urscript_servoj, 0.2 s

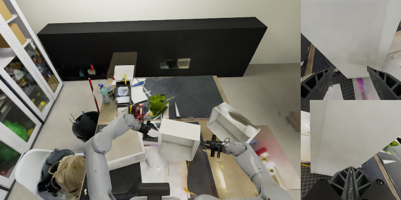R joints -15 -5 -8 -83 43 -29 46, 436 -328 156, 46 71 -54, 87 -22 44, 0. L joints 168 72 -128 -58 -83 -27 -52, 511 -16 160, -5 -78 -62, -95 24 -22, 60. Camera -79 -4 1174, 68 2 -74, 0 -100 -3
servoj([-0.2666, -0.0888, -0.1459, -1.4469, 0.7418, -0.5088, 0.7964]) # right
rq_move(255) # right
servoj([2.9365, 1.2594, -2.2356, -1.0174, -1.4442, -0.4675, -0.9127]) # left
rq_move(70) # left

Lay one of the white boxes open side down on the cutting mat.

servoj([-0.2636, -0.1012, -0.1458, -1.4913, 0.7258, -0.4740, 0.7627]) # right
servoj([2.9141, 1.2967, -2.2039, -1.0440, -1.4786, -0.4660, -0.8772]) # left
rq_move(72) # left
